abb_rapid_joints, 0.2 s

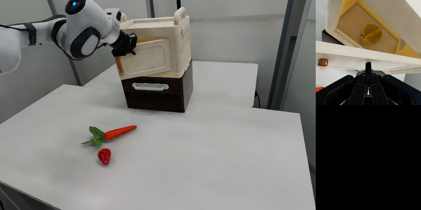R joints 41 19 -46 -87 33 146 -68, 809 33 379, 73 10 -68, 55 -67 49, 0. Camera 130 -555 667, 68 49 -55, 52 -85 -13
MoveAbsJ [40.7,19.0,-45.8,-87.3,32.6,146.4,-68.3], vmax, fine, tool0;
g_MoveTo 0.0;

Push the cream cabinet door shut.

MoveAbsJ [42.3,23.2,-45.4,-86.1,30.8,153.8,-70.1], vmax, fine, tool0;
